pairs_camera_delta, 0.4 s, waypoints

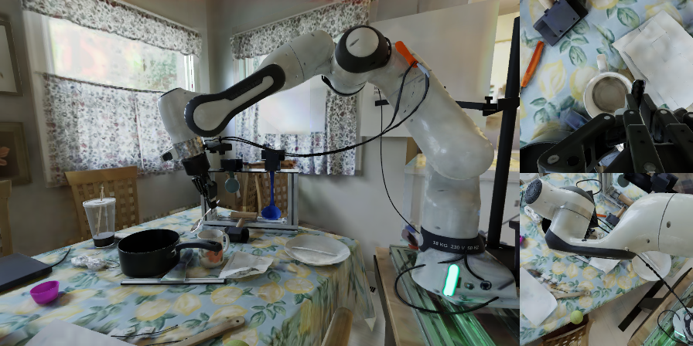R -150 96 790, 26 89 36, 60 14 -79, 11. Camera 423, -2 -99 -16

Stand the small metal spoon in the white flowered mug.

position x=-5 y=-14 z=+43 rotation rx=+12.5 ry=-23.5 rz=-17.4 grip=-11
